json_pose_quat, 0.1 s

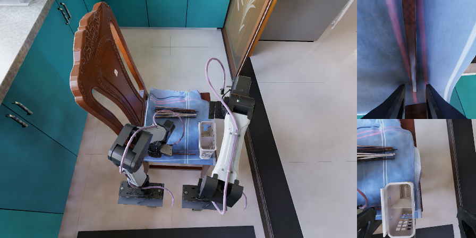R 282 -201 311, 46 -1 -89, -2 -100 0, 90. L 198 128 16, -2 36 -93, -100 -1 1, 23. Camera -140 -36 970, 50 3 -87, 6 -100 0
{"right": {"position": [0.282, -0.201, 0.311], "rotation": [0.002, 0.971, -0.012, 0.239], "gripper": 0.090}, "left": {"position": [0.198, 0.128, 0.016], "rotation": [0.123, -0.697, 0.693, 0.134], "gripper": 0.023}}

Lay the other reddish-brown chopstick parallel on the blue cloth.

{"left": {"position": [0.199, 0.127, 0.018], "rotation": [0.123, -0.698, 0.693, 0.128]}}
